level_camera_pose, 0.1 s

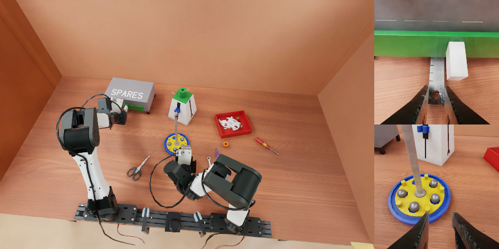R 7 852 403, 1 41 91, 100 -1 0, 27. L -326 896 649, 12 72 68, 99 -1 -17, 17. Camera 920, 2 83 55, 100 -2 0
R502713351501541591600499500027 L419724412512572568599499483017

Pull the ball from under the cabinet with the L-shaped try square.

L421725411510573568599500485003
